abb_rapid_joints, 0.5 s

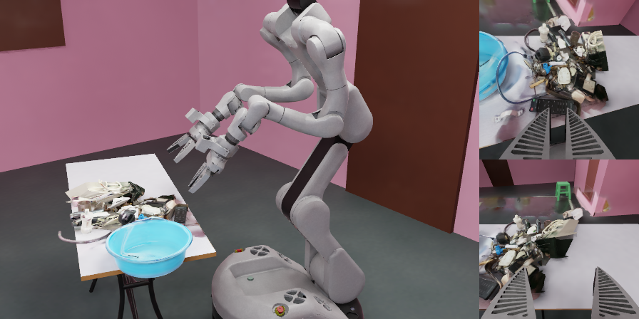R joints -89 0 -1 -137 -1 -46 0, 450 -226 174, 79 0 -62, 0 -100 0, 119. L joints 70 -2 13 -132 0 77 -4, 440 56 139, 54 -27 -80, -25 -96 16, 26. Base. Camera 877 1800 903, -32 -88 -34, -94 34 0
T_ROB_R: MoveAbsJ [-89.1,0.2,-0.7,-136.7,-0.6,-45.5,-0.3], vmax, fine, tool0;
T_ROB_R: g_MoveTo 119.1;
T_ROB_L: MoveAbsJ [69.9,-1.6,13.5,-132.1,0.3,77.0,-3.9], vmax, fine, tool0;
T_ROB_L: g_MoveTo 26.1;
Set_base [0.0,0.0,0.0];

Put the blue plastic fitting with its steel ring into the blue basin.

T_ROB_R: g_MoveTo 119.0;
T_ROB_L: g_MoveTo 27.6;
Set_base [26.1,-1.2,0.0];
